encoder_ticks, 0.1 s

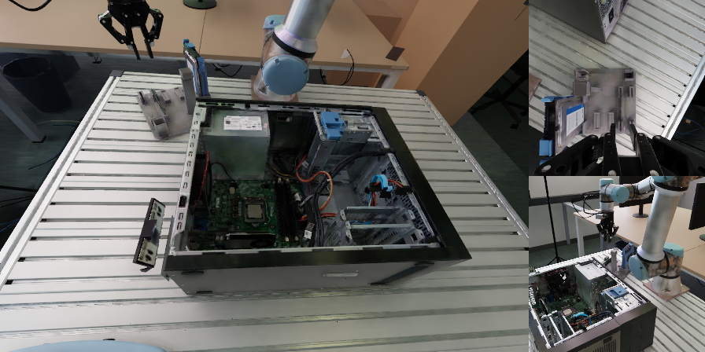R joints -3 -104 125 -112 -89 59, 119 -369 172, 0 0 -100, 47 -88 0, 27. Camera 734 -124 485, -59 11 -80, 5 99 10
2018,870,3475,777,1031,2722,27

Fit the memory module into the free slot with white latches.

2024,930,3531,659,1031,2728,27
